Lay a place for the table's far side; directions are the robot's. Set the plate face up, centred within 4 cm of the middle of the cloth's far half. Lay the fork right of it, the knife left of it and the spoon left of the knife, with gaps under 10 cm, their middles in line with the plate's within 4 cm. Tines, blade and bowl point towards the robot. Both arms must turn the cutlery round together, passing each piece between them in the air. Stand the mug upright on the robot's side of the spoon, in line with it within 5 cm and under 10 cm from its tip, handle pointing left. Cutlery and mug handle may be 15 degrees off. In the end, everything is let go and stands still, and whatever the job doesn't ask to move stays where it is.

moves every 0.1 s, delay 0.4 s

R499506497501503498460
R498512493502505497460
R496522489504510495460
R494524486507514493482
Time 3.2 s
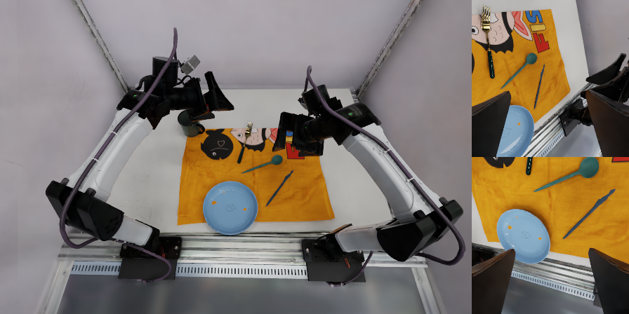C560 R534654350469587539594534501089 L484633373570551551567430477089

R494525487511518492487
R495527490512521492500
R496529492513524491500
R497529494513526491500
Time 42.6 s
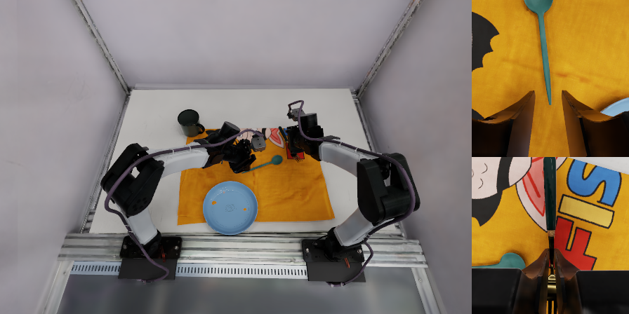C560 R549699383484573567598502521007 L508698359570568521530498405033

R506509511505509499495 L496513500500494503500
R503506511505507499495 L496512500500494503500
R502508510505505499495 L496513500500495502500
R502509509504505499495 L496513500500495502500
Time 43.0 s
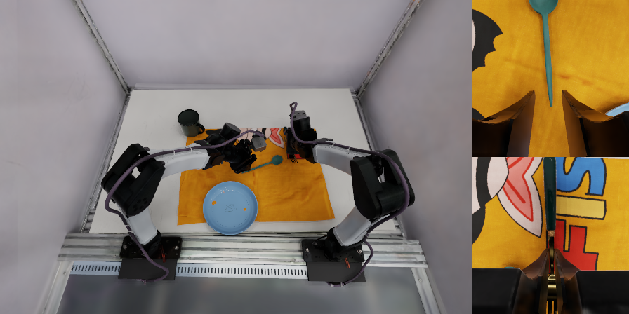C560 R550703384496573568600501504007 L508698359570568523533499405033

R502508509504504499495 L496513500501495502500
R502508509504504498495 L496513500501495502500
R502508509504504498495 L496512500501495502500
R502507508504504498495 L496511500501495502500
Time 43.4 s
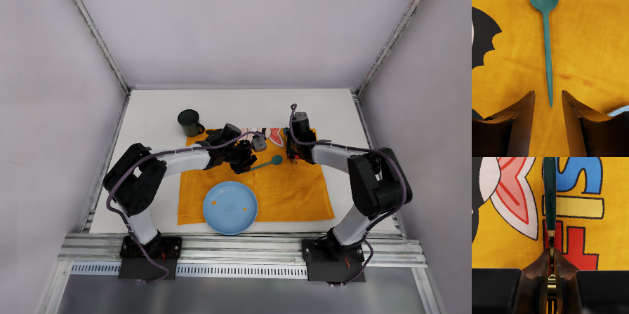C560 R551705385497572569600501502007 L508699359569568524533499406033

R502505508504504498495 L496510500500495502500
R502503508504504498495 L496509500500495502500
R502502508504504499495 L496508500500495502500
R502502508503504499495 L496508500500496502500
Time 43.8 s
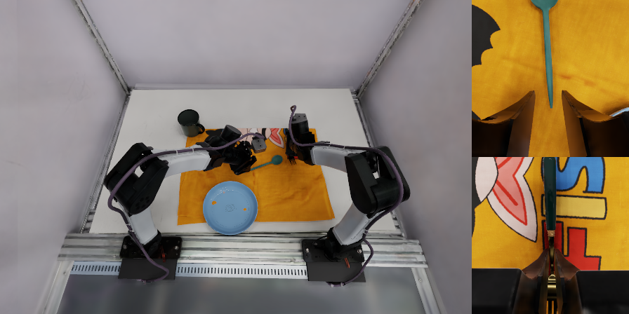C560 R551707385498572569600501502007 L508701359569568524534499406033

R502502507503504498494 L496507500501496502500
R502502506503503498495 L497507500500496502500
R501499505503502499495 L498505500500497501500
R501498504
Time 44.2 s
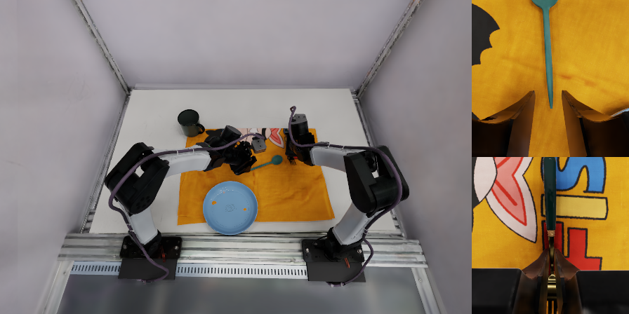C560 R551707385498571570600501501007 L508701359568569524534499406033

R501498502
hold
hold
R501501499
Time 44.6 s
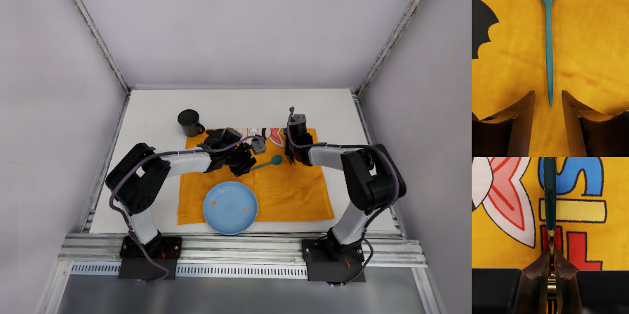C560 R551708387501569572600500499007 L507703359567570526537500407033

R501501499
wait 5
R499501499
R499501499
hold
hold
R500501499499500500525 L502506499
R500501499499500500525 L504513498
R500501499499500500521 L505520498
L505524498
R500494499 L505516499
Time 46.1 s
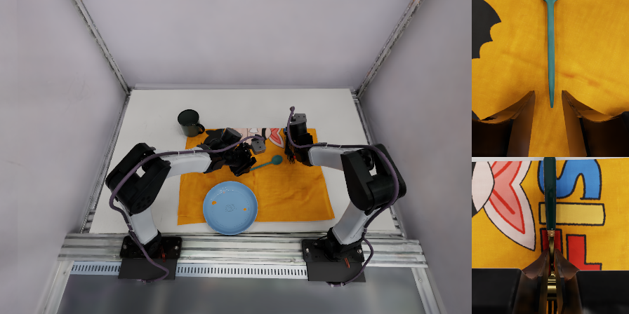C560 R551708387501569572600500499008 L507703360566570527538500407033

R500488500 L505505501
R499478501 L502505498
R499467504 L501505497
R498461504 L501505497
